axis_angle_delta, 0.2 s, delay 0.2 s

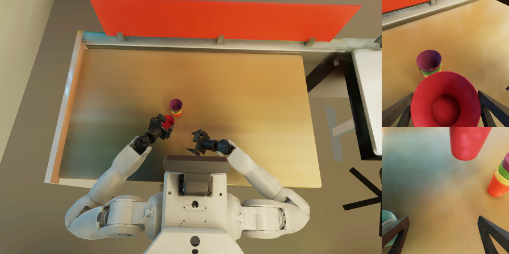R 363 5 177, 27 80 -53, 95 -32 0, 89. L 448 134 258, 71 -47 -53, -55 -83 0, 78. Camera 54 18 1423, 30 -1 -95, 1 -100 1

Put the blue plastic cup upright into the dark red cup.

right position: -6.7 -0.2 -1.7; rotation: -0.09 0.14 0.99 4.4; gripper: 9.0
left position: 1.6 -0.4 0.5; rotation: 0.59 -0.61 0.52 0.4; gripper: 7.4
